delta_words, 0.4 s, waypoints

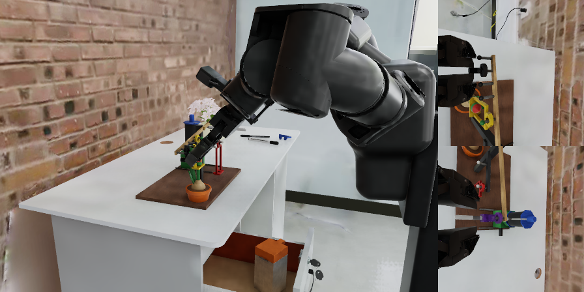R 71 213 1151, -66 71 22, 32 1 95, 31. L -62 267 849, -61 76 23, 34 -1 94, 11. Camera 423, 0 27 96, 100 0 0

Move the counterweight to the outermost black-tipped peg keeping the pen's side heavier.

R open 1 L right 7 near 2 tipaway 0 close 11
